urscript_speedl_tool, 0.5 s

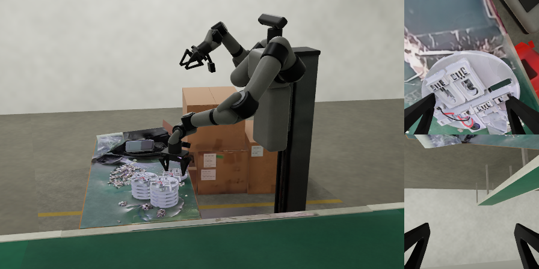R -76 428 2065, -76 60 -26, 30 -3 -95, 89. L -113 823 1803, -1 100 1, 91 1 -41, 75. Camera 850, 0 34 94, 100 0 0

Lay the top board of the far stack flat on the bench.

speedl(in_tool([0.000, 0.000, 0.000, 0.00, 0.00, 0.00]), a=5) # right
rq_move(2) # right
speedl(in_tool([-0.001, 0.001, 0.001, -0.02, -0.02, 0.01]), a=5) # left
rq_move(0) # left
